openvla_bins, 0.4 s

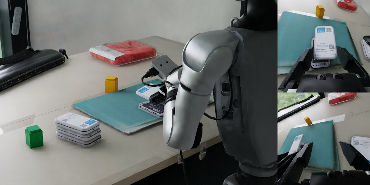R 152 -53 1424, -69 28 67, 70 0 72, 72. L 60 8 1338, -40 24 88, 77 -44 47, 59. Camera 550, 0 -93 -37

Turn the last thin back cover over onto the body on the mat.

133 134 131 143 138 108 225 128 136 128 109 121 143 151
